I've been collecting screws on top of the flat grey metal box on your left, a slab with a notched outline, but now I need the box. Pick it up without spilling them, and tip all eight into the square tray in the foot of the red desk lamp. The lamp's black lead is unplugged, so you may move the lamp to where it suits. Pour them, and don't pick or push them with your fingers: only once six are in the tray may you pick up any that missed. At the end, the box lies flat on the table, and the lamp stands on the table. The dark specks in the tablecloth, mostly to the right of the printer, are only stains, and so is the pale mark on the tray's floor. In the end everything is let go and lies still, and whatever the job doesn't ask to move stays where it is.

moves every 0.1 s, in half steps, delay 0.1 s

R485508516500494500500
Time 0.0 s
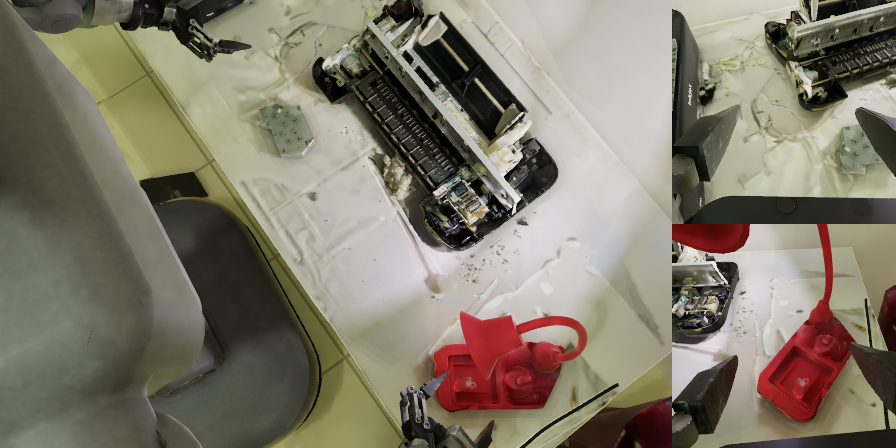C577 R550731239557561556569502428089e444635149 L466729386578557526529503404089e335642334

R467518533500488500500
R441534562502476501500
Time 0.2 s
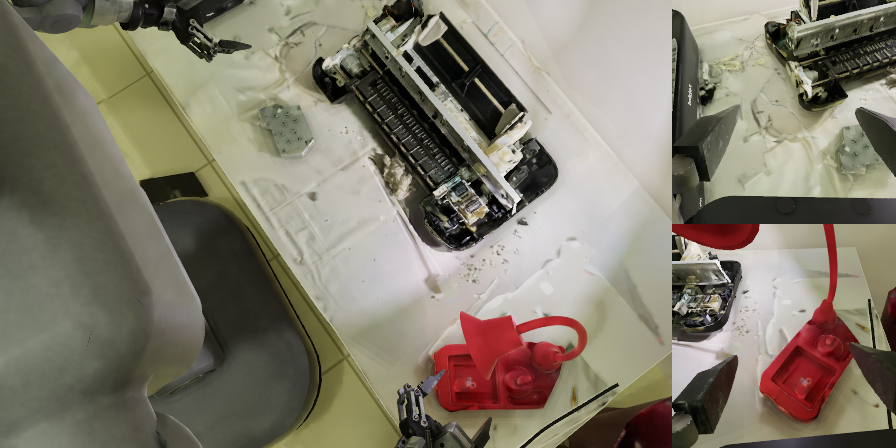C577 R548732241555561557571501430089e444635149 L466729386578557526529503404089e335642334

R424544582502468501500
R416548593501466503500
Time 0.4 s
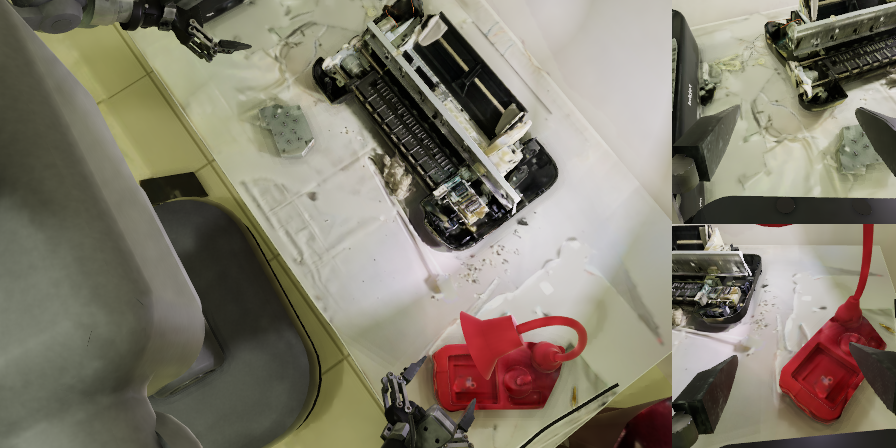C577 R542735248550561562577501437089e446637150 L466729386578557526529503404089e335642334

R415546600501466503500
R419542605502464501500
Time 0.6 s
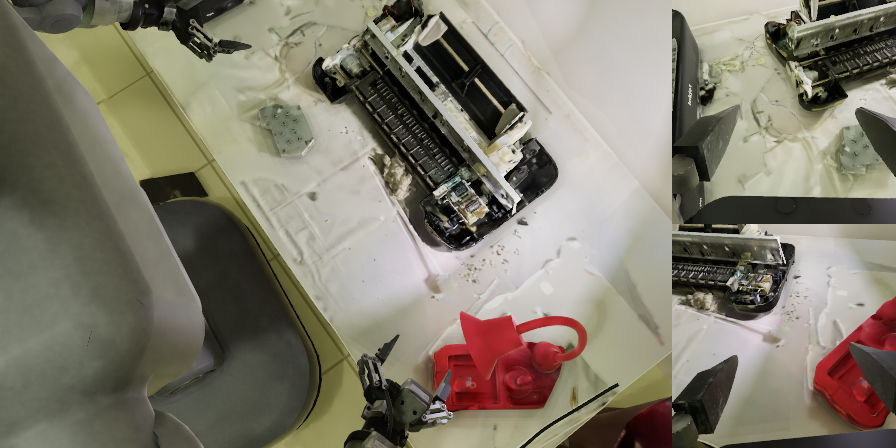C577 R533740258541561568585501447089e449640151 L466729386578557526529503404089e335642334

R422542607502464501500
R428540608502464501500
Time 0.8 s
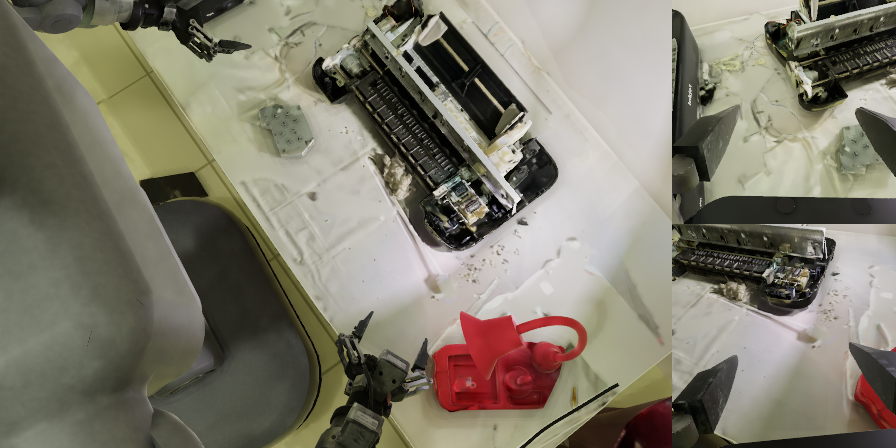C577 R524744268532561573591502458089e453645153 L466729386578557526529503404089e335642334

R429536611502466501500
R431534615502466501500
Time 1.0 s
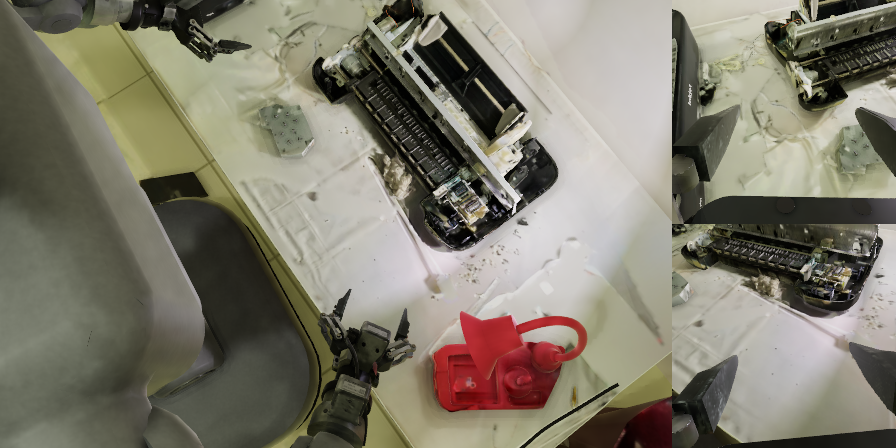C577 R517749279522561576596502470089e456651156 L466729386578557526529503404089e335642334

R433532619502466501500
R439530620503466499500
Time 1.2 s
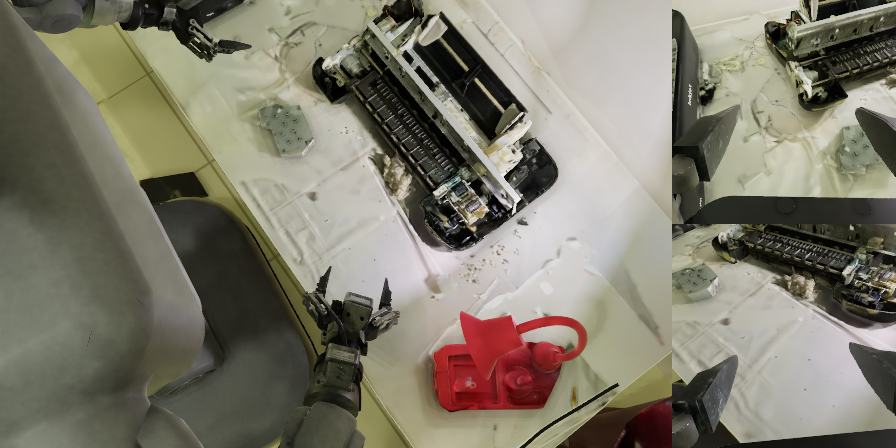C577 R509752290512561578598502483089e460658161 L466729386578557526529503404089e335642334

R440528623503466499500
R444526624502466501500
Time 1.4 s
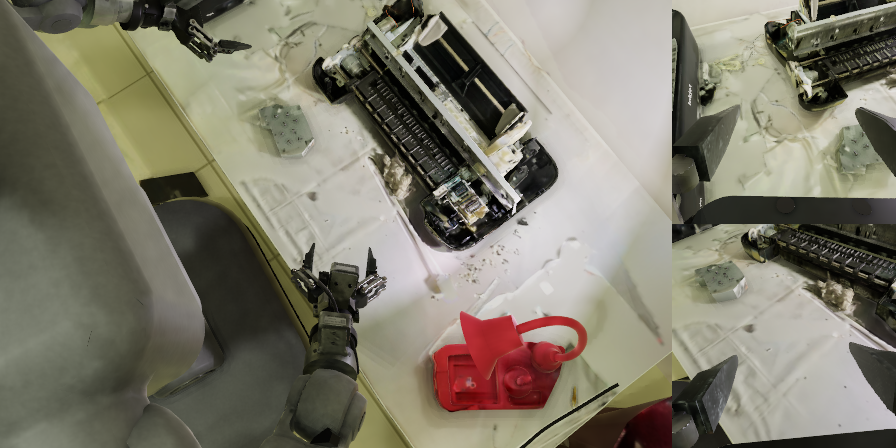C577 R502756302503561579600502495089e463666168 L466729386578557526529503404089e335642334

R448522626502466501500
R451522628503466499500
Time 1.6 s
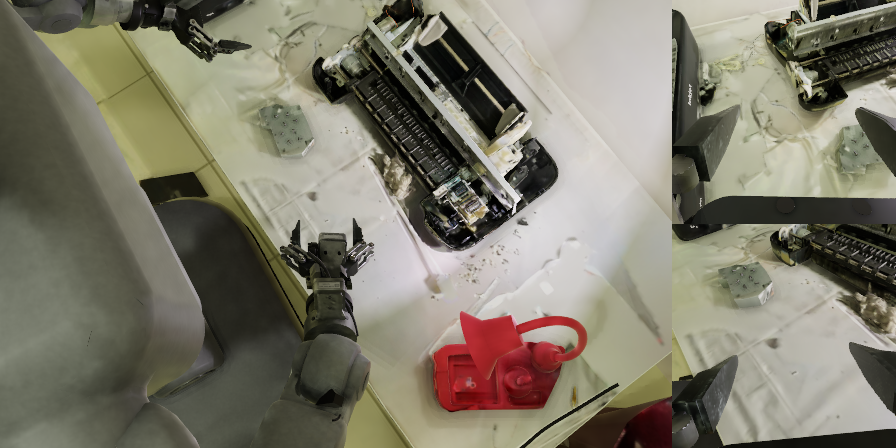C577 R496758314492561579600503508089e467673176 L466729386578557526529503404089e335642334

R450520630503466499500
R456520628500466500500
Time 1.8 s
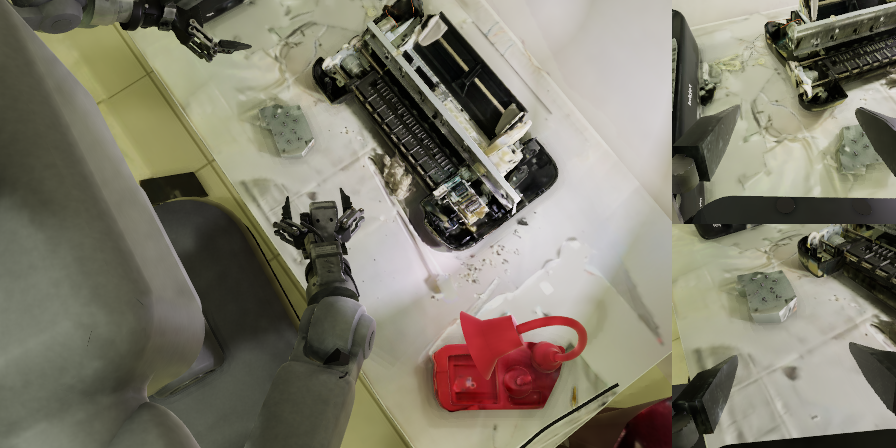C577 R490761327483560578598503520089e472679186 L466729386578557526529503404089e335642334

R459516626500468500500
R473510601503476499500
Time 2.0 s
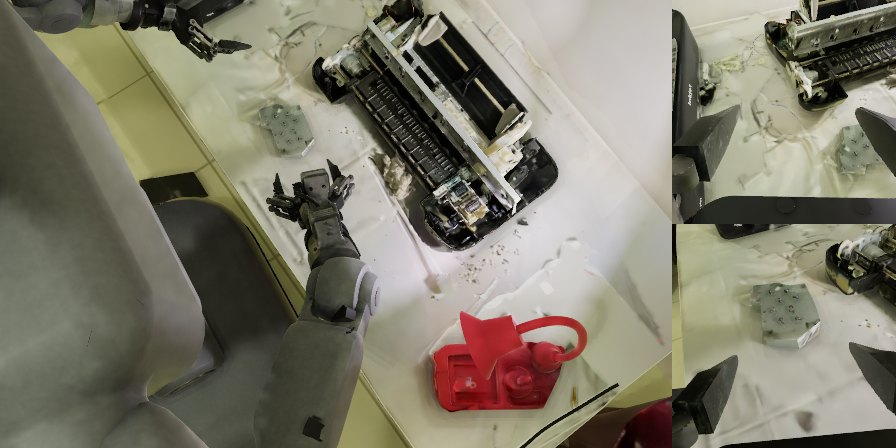C577 R485763339473560575595503532089e476684198 L466729386578557526529503404089e335642334

R480508575503482499500
R492510535498490499500
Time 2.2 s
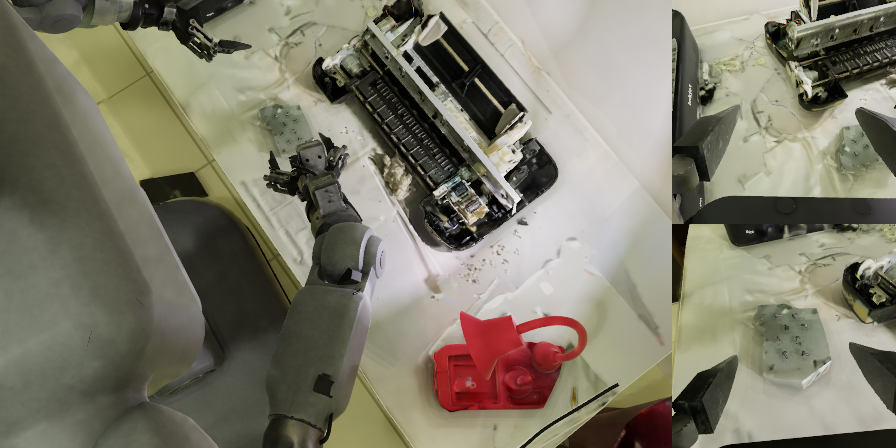C577 R482764349467559574592503539089e480686208 L466729386578557526529503404089e335642334

R499502513
hold
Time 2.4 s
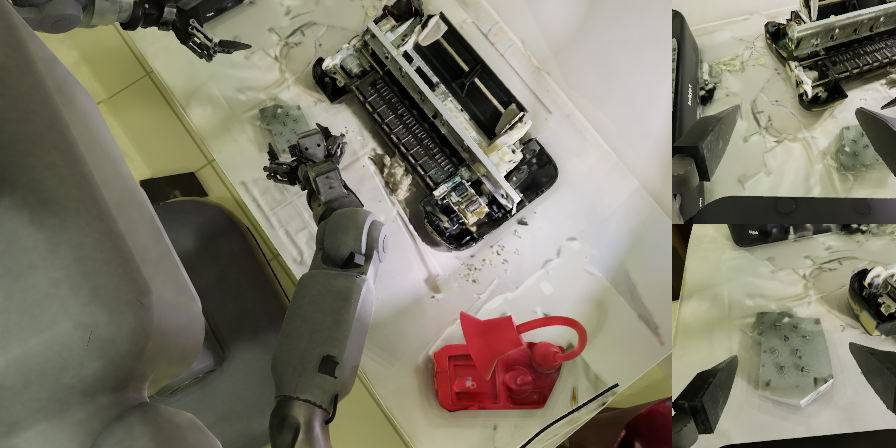C577 R481764352465559573591502541089e481687211 L466729386578557526529503404089e335642334

hold
hold
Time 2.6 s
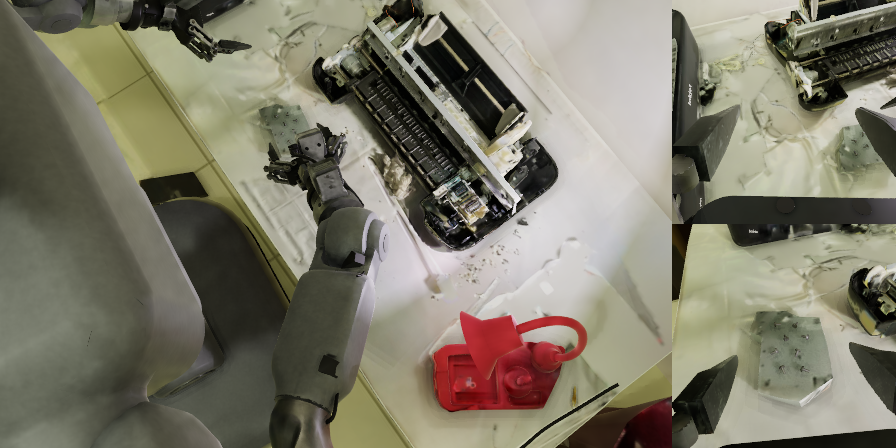C577 R481764352465560572591502542089e482687212 L466729386578557526529503404089e335642334

R495514504
R492526512
R491536518
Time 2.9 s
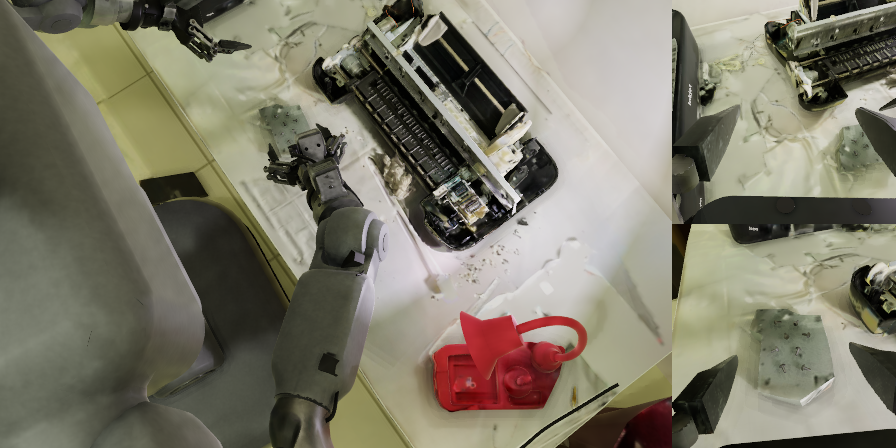C577 R481766353465560572591502542089e482687213 L466729386578557526529503404089e335642334

R491540521
R491538518
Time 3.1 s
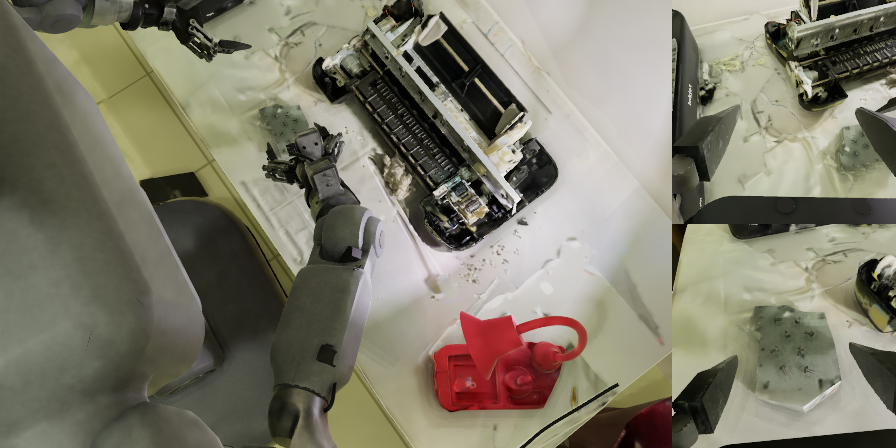C577 R480769354465560572591502542089e481688216 L466729386578557526529503404089e335642334

R491534518500502500500e514500526
R495520511500502500460e516498512
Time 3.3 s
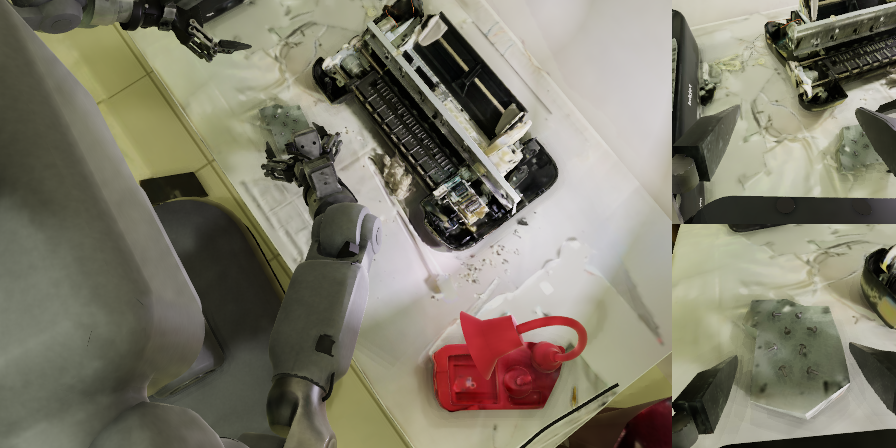C577 R479773356466560572591503541089e481688219 L466729386578557526529503404089e335642334

R497510501500498500460
R500500500500500500460
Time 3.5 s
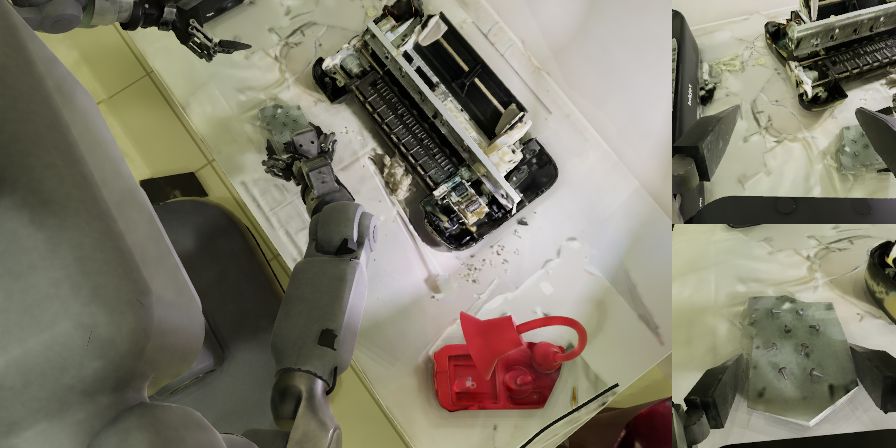C577 R478775357466560572591503541077e483688220 L466729386578557526529503404089e335642334

R500500500500500500460
R500500500500500500460
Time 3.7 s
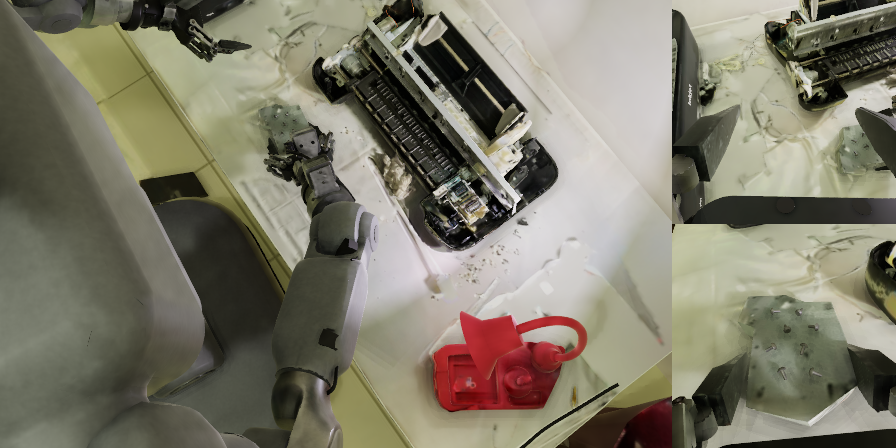C577 R478775357465560572591503541074e483688220 L466729386578557526529503404089e335642334

R500500500500500500460
R500488500
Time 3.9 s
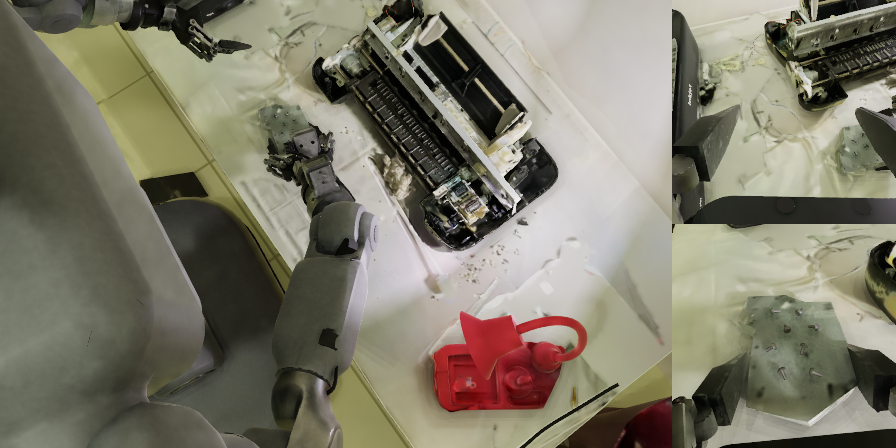C577 R478775357466560572591503541074e483688220 L466729386578557526529503404089e335642334

R500474500
R499456502
